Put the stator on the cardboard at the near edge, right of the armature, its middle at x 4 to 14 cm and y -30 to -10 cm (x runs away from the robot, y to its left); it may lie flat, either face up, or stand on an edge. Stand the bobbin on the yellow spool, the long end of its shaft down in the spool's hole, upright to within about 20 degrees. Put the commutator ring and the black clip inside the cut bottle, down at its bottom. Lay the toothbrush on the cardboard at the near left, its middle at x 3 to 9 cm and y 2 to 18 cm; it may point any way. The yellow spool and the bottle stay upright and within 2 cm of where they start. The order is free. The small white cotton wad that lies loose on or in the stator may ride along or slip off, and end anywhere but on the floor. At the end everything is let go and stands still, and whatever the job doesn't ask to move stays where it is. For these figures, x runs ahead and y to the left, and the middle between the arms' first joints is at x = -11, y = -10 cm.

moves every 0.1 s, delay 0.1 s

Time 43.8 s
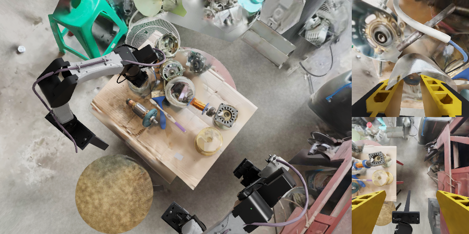C578 R567758258528589535578500437094 L463820356503600508578503437028

L502499499
L501499500
hold
hold
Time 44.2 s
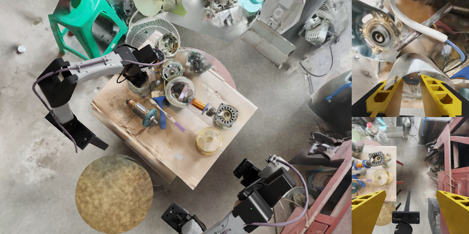C578 R567758258528589535578500437094 L463820355504600507577501437028

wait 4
L501498500500500500514
L501498500500500500506
hold
hold
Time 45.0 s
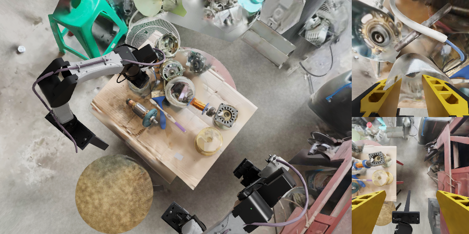C578 R567758258528589535578500437094 L463820355504600506577501436035

hold
hold
hold
L502487501
L503476502
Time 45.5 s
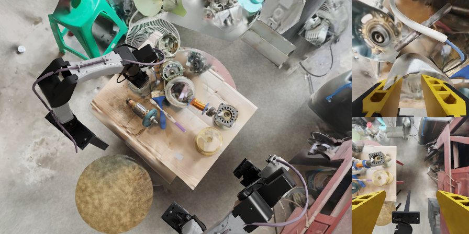C578 R567758258528589535578500437094 L463820355504600506577501436034

L505458503
L505445503502501497500
L511450496503509495500
L516460489504517493500
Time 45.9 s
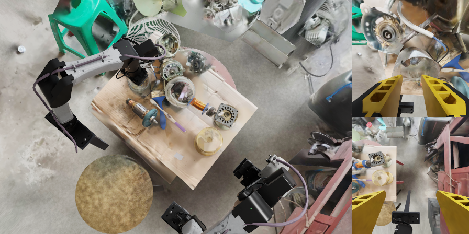C578 R567758258528589535578500437094 L463809355501600504577502436034

L517475482503523495500
L517485477502527496500
L518489477502528496500
L517490477502528496500
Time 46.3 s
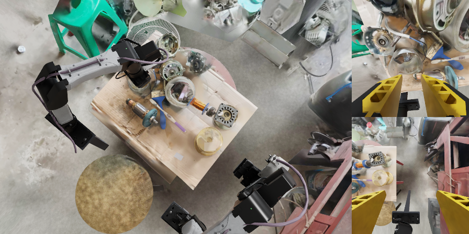C578 R567758258528589535578500437094 L467803350505600505562501421034

L517490477502528495500
L518490477502528495500
L519491477502528494500
L521492476502529494500
